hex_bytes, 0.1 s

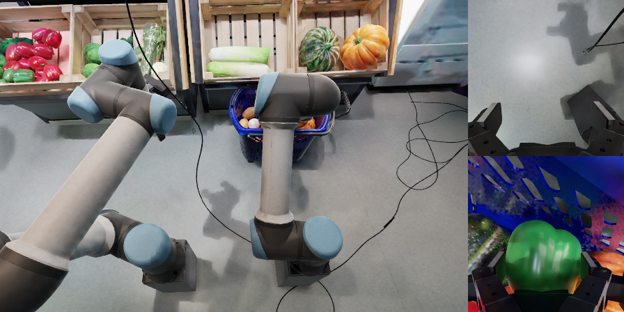R 203 1014 938, 25 91 34, 86 -37 36, 68. L -270 652 520, 0 100 0, 79 0 -62, 85. Camera 1271, -1 84 54, 100 1 0

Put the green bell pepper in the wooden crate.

81D8277237E4842812AA1800800800800800800001
